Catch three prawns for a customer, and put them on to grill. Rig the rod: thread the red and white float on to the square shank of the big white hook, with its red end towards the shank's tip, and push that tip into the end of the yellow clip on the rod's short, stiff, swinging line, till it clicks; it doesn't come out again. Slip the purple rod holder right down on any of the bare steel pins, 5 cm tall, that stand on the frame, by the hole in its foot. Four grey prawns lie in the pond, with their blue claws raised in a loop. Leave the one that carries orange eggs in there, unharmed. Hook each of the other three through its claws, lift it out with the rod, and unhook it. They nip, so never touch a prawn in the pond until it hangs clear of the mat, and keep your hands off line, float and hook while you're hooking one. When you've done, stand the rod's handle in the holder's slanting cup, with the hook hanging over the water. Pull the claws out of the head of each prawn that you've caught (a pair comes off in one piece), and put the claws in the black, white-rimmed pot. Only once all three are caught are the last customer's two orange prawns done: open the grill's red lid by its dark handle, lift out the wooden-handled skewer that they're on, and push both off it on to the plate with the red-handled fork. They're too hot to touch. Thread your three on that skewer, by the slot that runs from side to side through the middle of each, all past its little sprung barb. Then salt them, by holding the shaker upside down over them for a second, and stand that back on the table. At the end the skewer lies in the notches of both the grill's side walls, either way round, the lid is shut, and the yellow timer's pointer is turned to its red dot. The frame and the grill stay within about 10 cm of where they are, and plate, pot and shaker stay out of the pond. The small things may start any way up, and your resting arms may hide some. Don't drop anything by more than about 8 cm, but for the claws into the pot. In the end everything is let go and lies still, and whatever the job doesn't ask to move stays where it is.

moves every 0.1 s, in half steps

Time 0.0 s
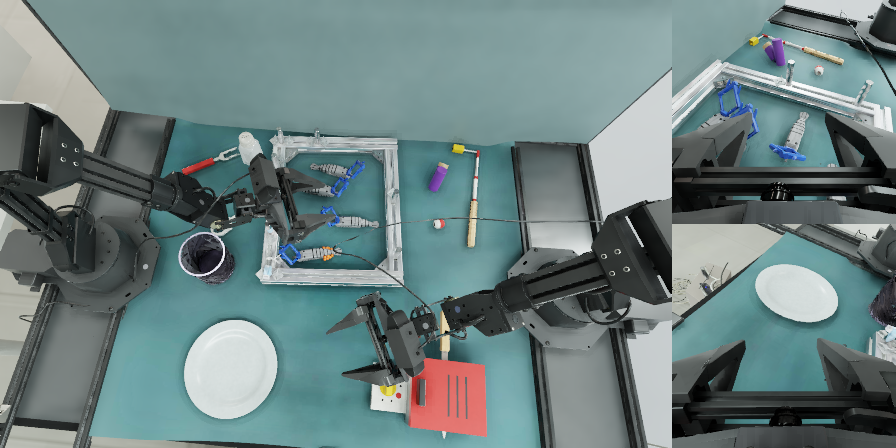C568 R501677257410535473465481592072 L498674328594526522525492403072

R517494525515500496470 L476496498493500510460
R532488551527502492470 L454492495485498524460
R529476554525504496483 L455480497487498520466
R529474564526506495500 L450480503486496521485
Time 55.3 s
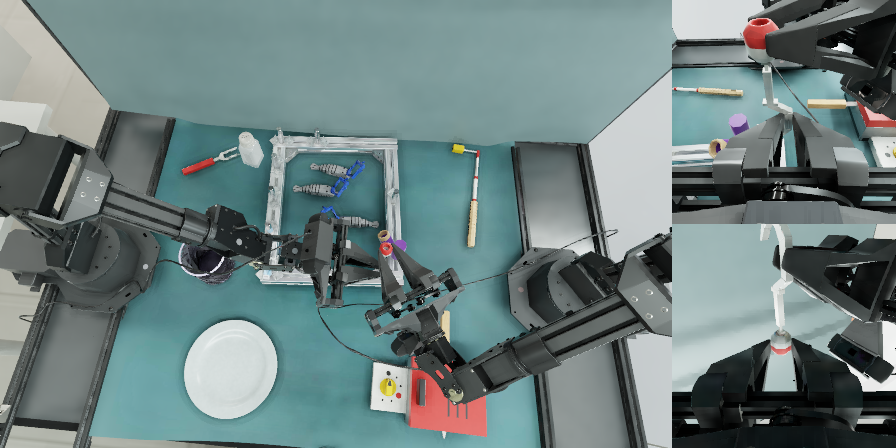C568 R522641298458501591409498458019 L522664290597522487486502401006

R500500507 L504480499500500490495
R498500501 L502490499
R496498498503498500490 L502494499
R496496495
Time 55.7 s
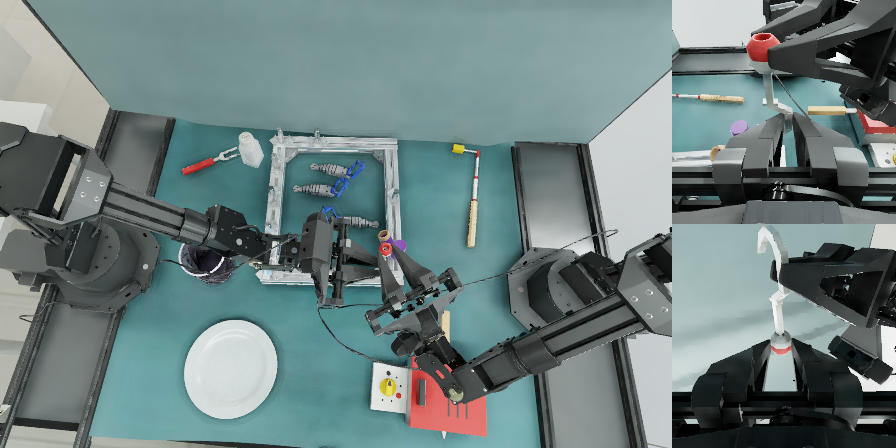C568 R522641298458500591409498458019 L522663290597519487486502401006

R501498494
R504498502500502500490
R506500505500504500490
R502498503
R498498501500500500490
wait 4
R500506500
R503516500
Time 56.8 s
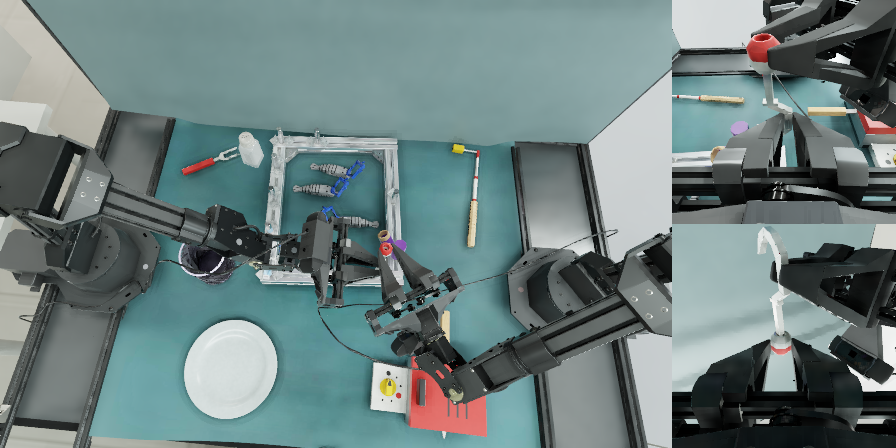C568 R522641298458500591409498458019 L522662290597519487486503401006

R502514499500500500516
R503512500502500499516
R503508500502500499512
R502506499
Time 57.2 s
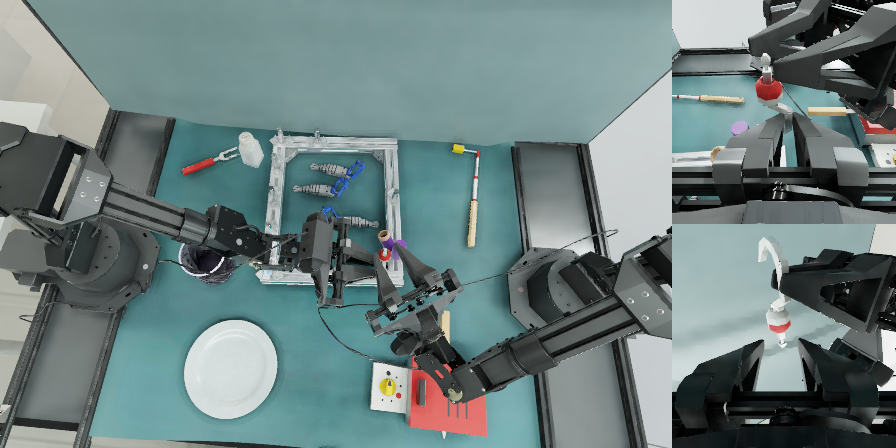C568 R522642298458500591409497458033 L522662290597519487486503401006

R500504500
R500504500
hold
R509498483
R514492469
R517490459
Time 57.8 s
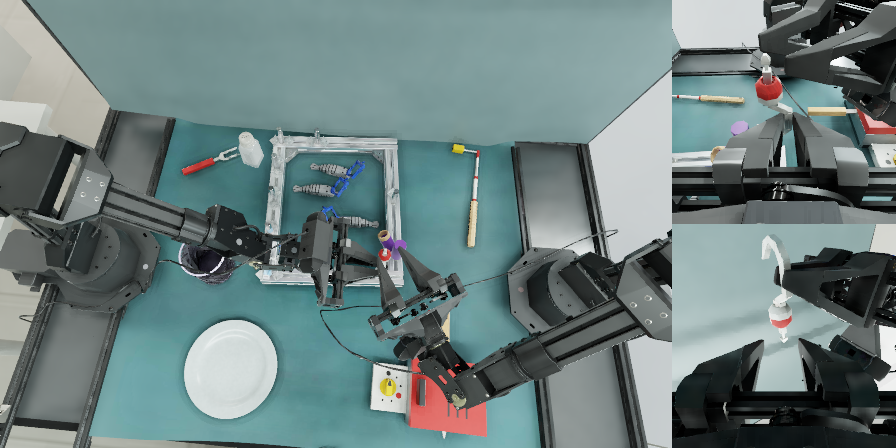C568 R524642295458500591409498458034 L522662290597519487486503401006

R511492471
R507490477
R507486480
R505486476
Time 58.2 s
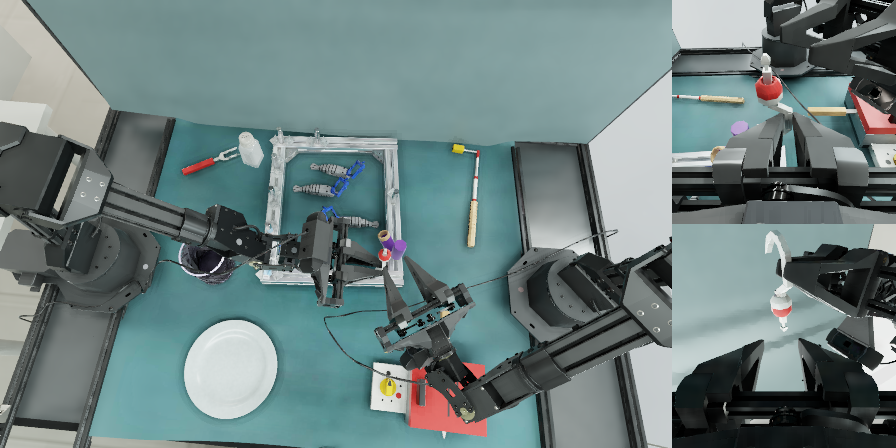C568 R526641292458500591409499458034 L522662290597519487486503401006

R506486478
R504488479
R505488481
R505486481
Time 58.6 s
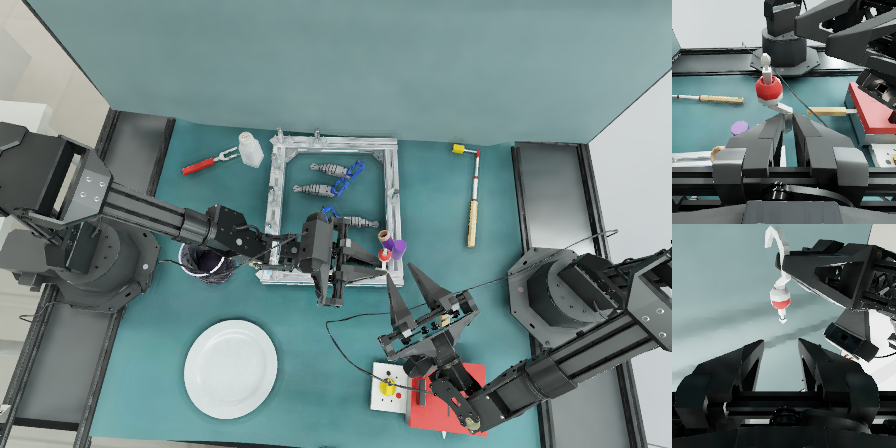C568 R527641289458500591409499458034 L522662290597519487486503401006

R503488485
R501488489
R500490493
R501490494
